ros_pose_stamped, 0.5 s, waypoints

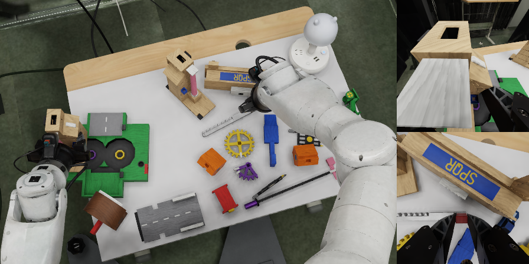R 501 -323 56, 25 5 -97, 23 -97 1, 21. L 515 195 134, 74 -20 -64, -26 -97 0, 60. Camera 83 -37 1230, 31 -8 -95, -26 -96 0
right_pose: {position: {x: 0.5008, y: -0.3233, z: 0.0563}, orientation: {x: -0.985, y: -0.115, z: -0.130, w: 0.012}}
right_gripper: {position: 0.0214}
left_pose: {position: {x: 0.5152, y: 0.1950, z: 0.1343}, orientation: {x: 0.898, y: -0.119, z: 0.419, w: 0.055}}
left_gripper: {position: 0.0599}

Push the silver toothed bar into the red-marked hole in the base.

right_pose: {position: {x: 0.5006, y: -0.3236, z: 0.0575}, orientation: {x: -0.985, y: -0.115, z: -0.130, w: 0.012}}
right_gripper: {position: 0.0000}
left_pose: {position: {x: 0.5151, y: 0.1940, z: 0.1342}, orientation: {x: 0.897, y: -0.119, z: 0.422, w: 0.056}}
left_gripper: {position: 0.0170}
